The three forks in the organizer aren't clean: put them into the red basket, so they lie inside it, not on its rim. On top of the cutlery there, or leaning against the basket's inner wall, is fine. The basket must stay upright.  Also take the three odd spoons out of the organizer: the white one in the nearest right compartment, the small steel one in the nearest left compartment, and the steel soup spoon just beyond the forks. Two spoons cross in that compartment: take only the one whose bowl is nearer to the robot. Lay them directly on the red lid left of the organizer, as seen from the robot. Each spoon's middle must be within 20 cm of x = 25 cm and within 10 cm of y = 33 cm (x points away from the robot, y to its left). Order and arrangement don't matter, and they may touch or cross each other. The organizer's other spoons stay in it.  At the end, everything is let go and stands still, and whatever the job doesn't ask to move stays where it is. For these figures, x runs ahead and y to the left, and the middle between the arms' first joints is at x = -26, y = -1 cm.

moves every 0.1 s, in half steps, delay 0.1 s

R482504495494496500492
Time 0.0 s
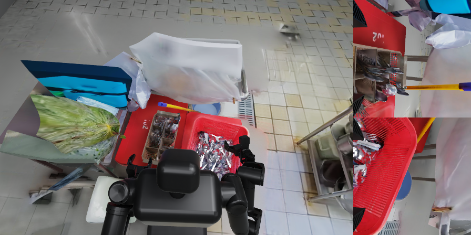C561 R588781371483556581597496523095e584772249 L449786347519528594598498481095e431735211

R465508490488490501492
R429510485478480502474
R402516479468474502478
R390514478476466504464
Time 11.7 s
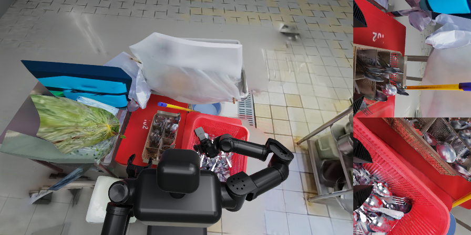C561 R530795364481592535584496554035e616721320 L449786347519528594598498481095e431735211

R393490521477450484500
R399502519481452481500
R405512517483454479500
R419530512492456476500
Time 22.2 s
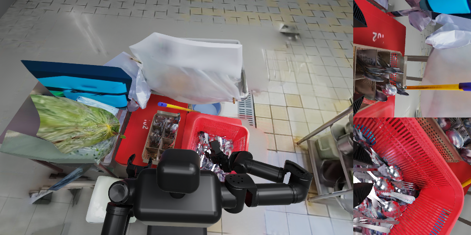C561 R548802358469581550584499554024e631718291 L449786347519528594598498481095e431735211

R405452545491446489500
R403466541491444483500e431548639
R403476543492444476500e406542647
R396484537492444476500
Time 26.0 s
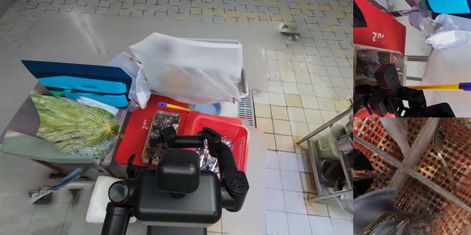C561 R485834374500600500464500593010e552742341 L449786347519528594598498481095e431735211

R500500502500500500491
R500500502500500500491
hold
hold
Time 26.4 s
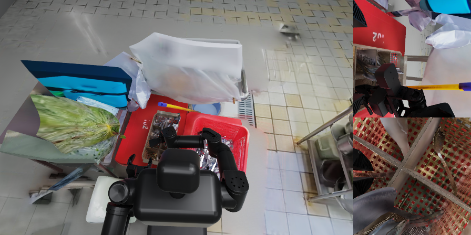C561 R485834374500600500464500593010e552742341 L449786347519528594598498481095e431735211

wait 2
R500490502502500498491
R500480502
R496458498502500496491
R498438498503500492491
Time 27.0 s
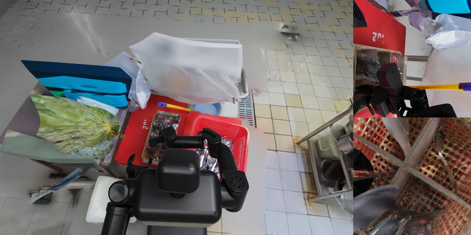C561 R486830375504600501464500593010e553742341 L449786347519528594598498481095e431735211

R494418498502500500491
R491410493497500508491
R504402504495502514491
R510400503495502518491
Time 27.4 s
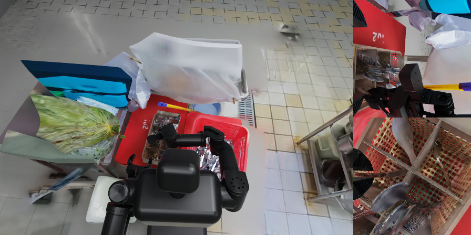C561 R485812374500600500465500594010e559738343 L449786347519528594598498481095e431735211

R524402504492508529491e584490500
R530402502489510537491e599506485
R528430502490510529491
R514450497493504519491
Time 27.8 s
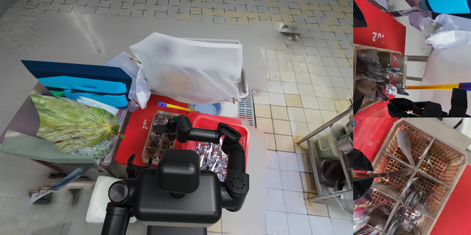C561 R491796376482598495471499596010e572736343 L449786347519528594598498481095e431735211

R503476492497500510491
R502492496
R498500494
hold
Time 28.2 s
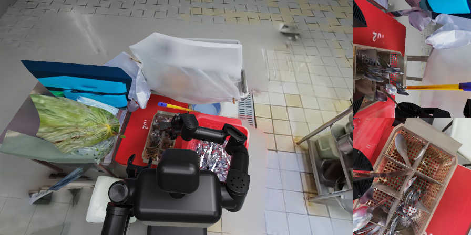C561 R492792376475597493472500596010e579737341 L449786347519528594598498481095e431735211

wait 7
R520498493498506502491
R537496487498510506491
R570494475499518512491
R596490463497526518491
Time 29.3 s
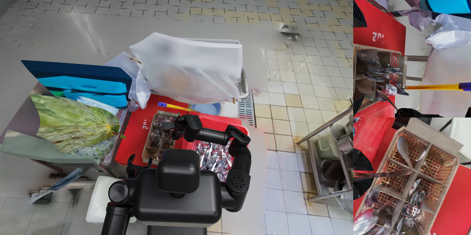C561 R498791374472596494478499598010e585739338 L449786347519528594598498481095e431735211

R608490460497530520491
R606490463497528520491
R608496472499530520491
R609502484501534518491
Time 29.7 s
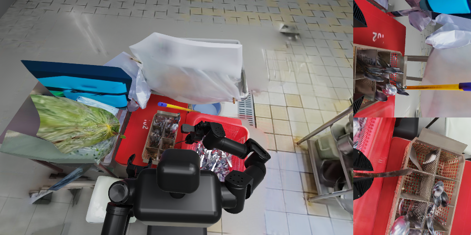C561 R520789367458591501499499600010e606745318 L449786347519528594598498481095e431735211

R610512496505538516491
R613518510511542513491
R613530516511542511491
R610536522509542509491
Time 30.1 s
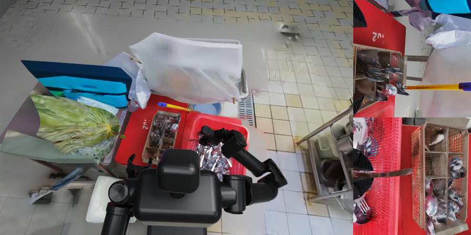C561 R545792369450584522530493595010e618750290 L449786347519528594598498481095e431735211

R596556519507540508491
R579570517507536508491
R555594506502528506491
R540610505502524504491
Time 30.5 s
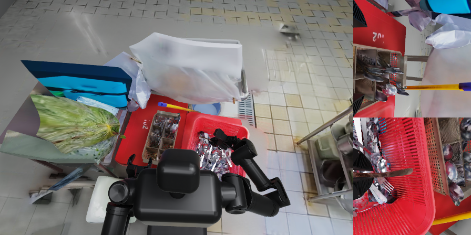C561 R560802373453580538551489585010e617754273 L449786347519528594598498481095e431735211

R524614500502520504491
R518614497500516502491
R508584495498508500491
R502558494
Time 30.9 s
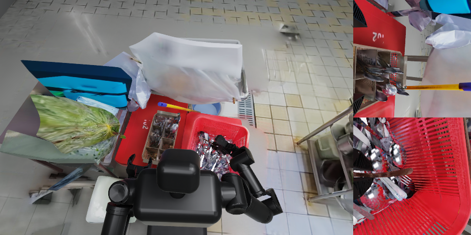C561 R565825374458578546562489577010e610761265 L449786347519528594598498481095e431735211

R500532500
R500522500
R500510502
R500504502
